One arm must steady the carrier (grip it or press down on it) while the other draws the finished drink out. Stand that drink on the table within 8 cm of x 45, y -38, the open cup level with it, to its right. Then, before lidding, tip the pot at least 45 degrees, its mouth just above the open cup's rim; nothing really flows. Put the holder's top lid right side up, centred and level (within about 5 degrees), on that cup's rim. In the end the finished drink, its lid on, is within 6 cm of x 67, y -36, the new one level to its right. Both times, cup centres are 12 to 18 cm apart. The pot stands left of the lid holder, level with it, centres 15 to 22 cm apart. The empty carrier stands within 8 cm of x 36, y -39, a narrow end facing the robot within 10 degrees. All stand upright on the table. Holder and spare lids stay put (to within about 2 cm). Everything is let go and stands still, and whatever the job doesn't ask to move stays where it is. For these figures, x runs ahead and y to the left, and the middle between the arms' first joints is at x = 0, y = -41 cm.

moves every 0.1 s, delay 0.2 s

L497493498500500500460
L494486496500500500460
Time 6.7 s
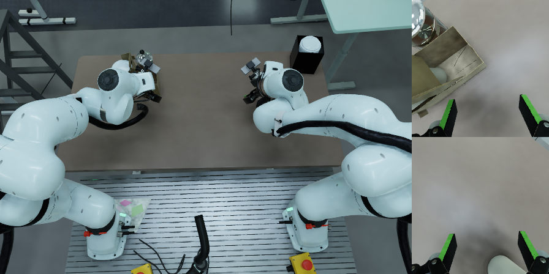C565 R543756424479585549574481564090e596645304 L434757421515587546587511451089e392646297

L488474493500501500460
L486468491499501501470
L488464492498505504481
L491463495497510506492
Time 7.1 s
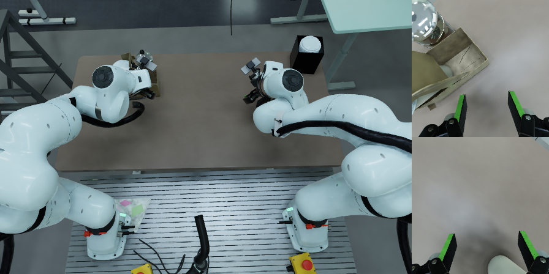C565 R543756424479585549574481564090e596645304 L431750419515587547586512451058e390646291

L494464500495515510500
L497466501493519512500
L501466503493520514500
L499466505493521514500
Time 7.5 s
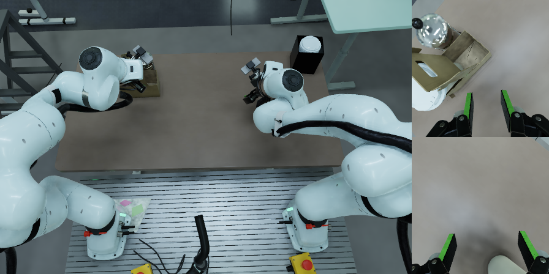C565 R543756424479585549574481564090e596645304 L427735417512591539574518435044e385647283

L499472507493521515500
L500476508493521515500
L501486511493521515500
L500492513493521515500
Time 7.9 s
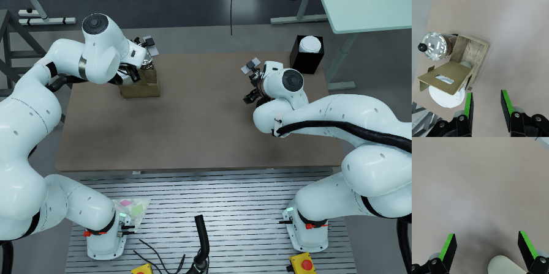C565 R543756424479585549574481564090e596645304 L427722419503596527545523414044e386646289

L499496515493521514500
L500496515493521514500
L499500513494517512500
L498504512495514511500
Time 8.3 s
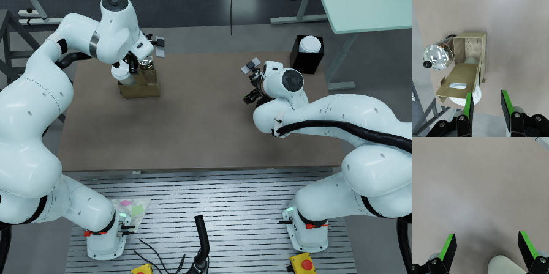C565 R543756424479585549574481564090e596645304 L427719424489598517510518402044e391646301

L497508509497510507500
L497509506499505504500
L498504502
hold
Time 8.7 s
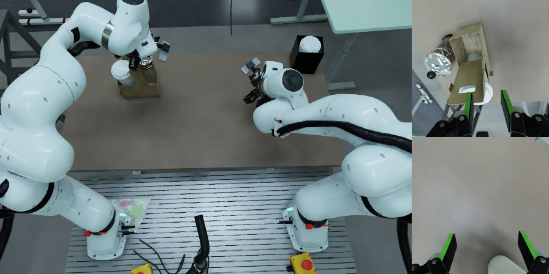C565 R543756424479585549574481564090e596645304 L427721429479597514489512401044e396646309

hold
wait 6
L498508501
L497516502
L495527505500502499500
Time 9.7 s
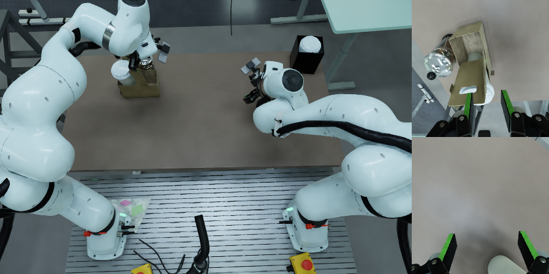C565 R543756424479585549574481564090e596645304 L426722429478597514488512401044e396646309

L495532507
L495528506
L497521505500501500500
L499508503500501500460
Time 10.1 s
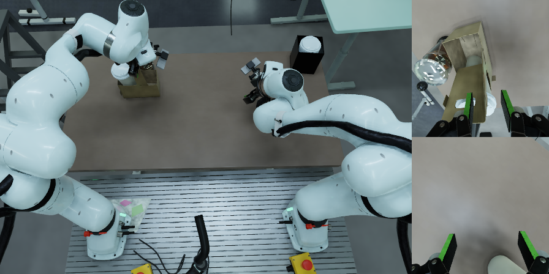C565 R543756424479585549574481564090e596645304 L424733430479597514487511402044e396647311

L500502502501501500460
L501499501501500500460
L501500500500500500471
L501501499500500500482
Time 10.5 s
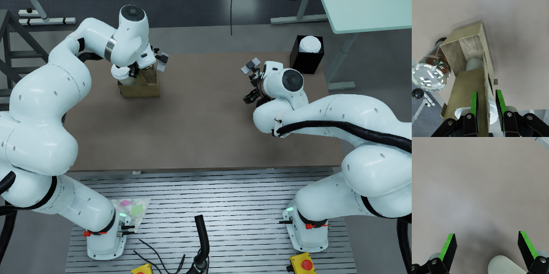C565 R543756424479585549574481564090e596645304 L423736431479597514486511402024e396647312

L501501500500500500492
hold
hold
R493496496 L501496497
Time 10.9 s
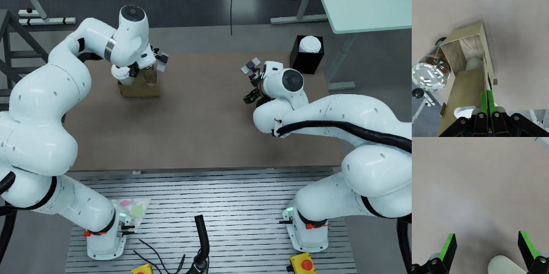C565 R543756424479585549574481564090e596645304 L423736431479597514486512402004e396647312

R486492492 L501492494
R477486483500501502500 L506488488500494500497
R474483478500502503500 L510487484500490500497
R470483472500502505500 L521491482500484500497
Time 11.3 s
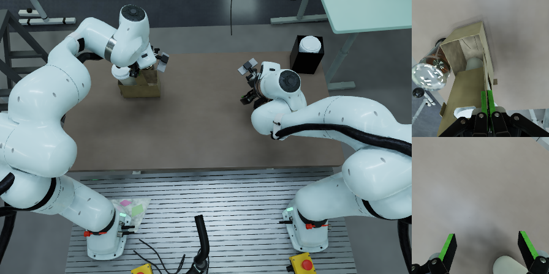C565 R539754421479585549574482564090e596646301 L424735430479597514488512401004e396647311

R469483470500503506500 L526495481500479500497
R470483469500503506500 L530498481499477500497
R470484469499503506500 L531499481499475500497
R469484469499503507500 L531499481499475500497
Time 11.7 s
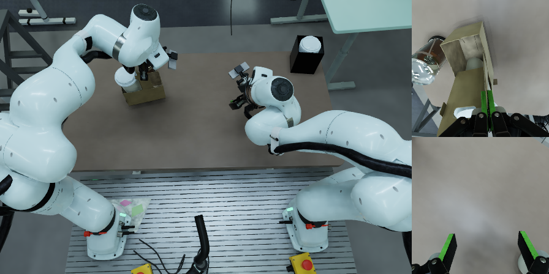C565 R527747410474583550578487562090e599647291 L433732422476597509514512402004e398647310

R470484471500503507500 L532498480500475500497
R471485470501503506500 L532498480500475500497
R471487469501503506500 L531498480499475500497
R471491470502503507500 L531499481499475500497
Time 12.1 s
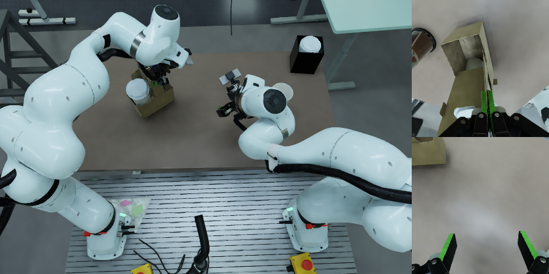C565 R514740396468580550581496558090e602649281 L447732414475597499549512414004e402648314

R471495471504502507500 L532499481500475500497
R472500471507502507500 L532499480500475500497
R473503471507503507500 L532498479499475500497
R474503472508504507500 L532498481499475500497
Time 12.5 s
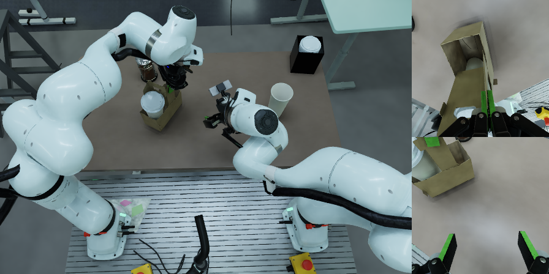C565 R501736383461575554583502556090e602653273 L461733406477597490578512439004e406649317

R472502473508503507500 L532499481500475500497
R473502473508503506500 L530500482500477500497
R475503474507503506500 L526501483499480499497
R481501481505503505500 L518505489499486499497
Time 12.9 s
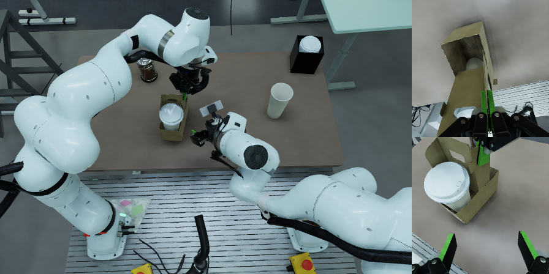C565 R490737370456564563584505553090e597658262 L475733398482597482595512472004e410650320

R485501486504502504500 L512508493500491500497
R493499495 L506509497500495500497
R497499499 L503507499
R501499502 L500503501
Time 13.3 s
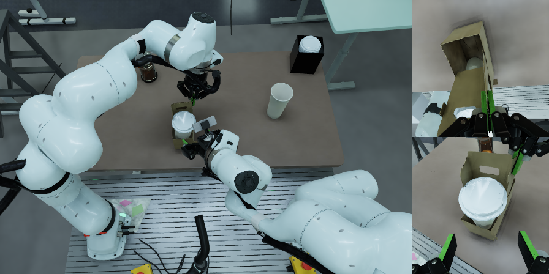C565 R483738362454557568585508551090e593665253 L482736393486597478599512490004e411651320

L500502501
L500502501
L500502501
L499502501
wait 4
R497504505
R493509511
R488515520
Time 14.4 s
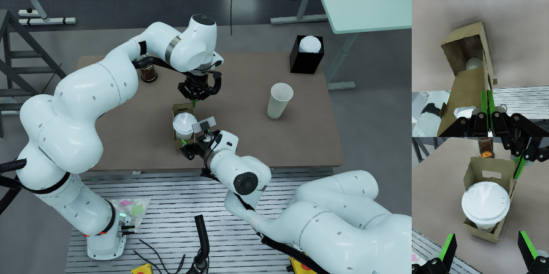C565 R483738362454557568586508551090e591666253 L482737393486597478599512491004e412651321

R484518525
R482520526500500501500
R482520525
R486516519
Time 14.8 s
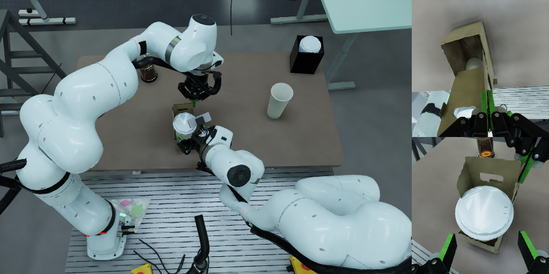C565 R478744370454557568586508551090e579663259 L482737393486597478599512491004e412651321

R489512514
R494506504500500501460
R497503500500501501460
R499501498500500500460
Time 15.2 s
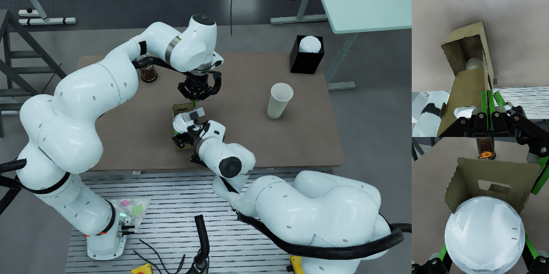C565 R473750378454556569586509551088e566663266 L482737393486597478599512491004e412651321

R500502499500500499460
R500502499499500499460
R500502499499501500460
R501502499
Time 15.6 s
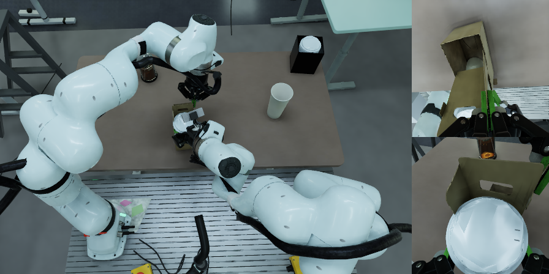C565 R472750378453556569586509551081e565663266 L482737393486597478599512491004e412651321

R501502499
R500502499
R500502499
R501494498
R502487498
R503474497
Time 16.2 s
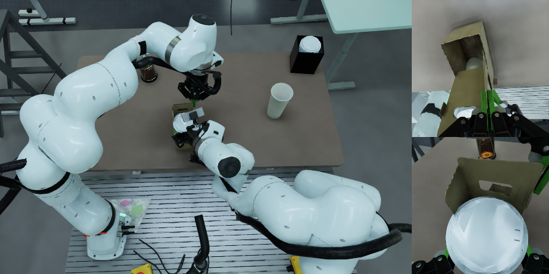C565 R472750378454556569586509550081e566663266 L482737393486597478599512491004e412651321

R505467499
R506462498
R506461498
R505462498
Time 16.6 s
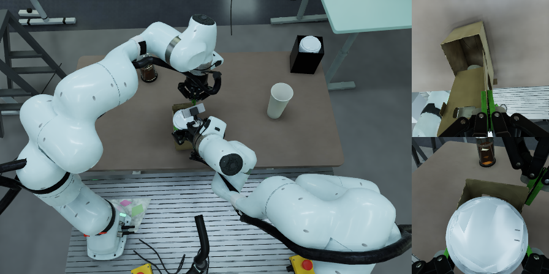C565 R474740376454556568586510550081e574661264 L482737393486597478599512491004e412651321

R505464499
R504471500
R503478500
R501489500
